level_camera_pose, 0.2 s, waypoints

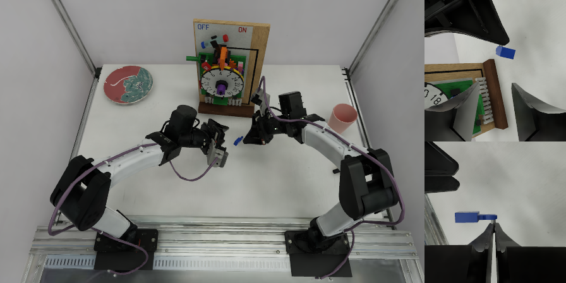R 109 825 480, -81 55 22, 51 46 73, 5. L 29 792 479, 88 44 19, -28 79 -55, 44. Camera 962, -1 87 50, 100 1 0
R527706370419555522551546573005 L507698370588544519472579445044

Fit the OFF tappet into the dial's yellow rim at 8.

R527706370420555522551546573000 L511699363591541507464587465044
